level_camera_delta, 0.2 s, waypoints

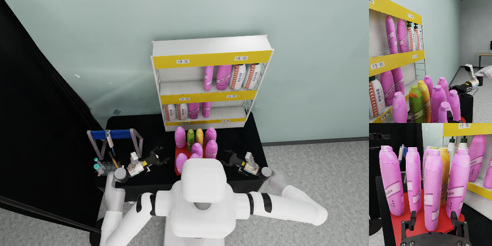R 221 1186 548, -87 4 48, 48 -1 88, 69. L -144 1038 500, 85 3 53, 52 4 -85, 69. Camera 1364, -2 83 56, 100 3 0

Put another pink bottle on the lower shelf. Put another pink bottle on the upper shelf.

R500505498498500499501 L505573474495501499501
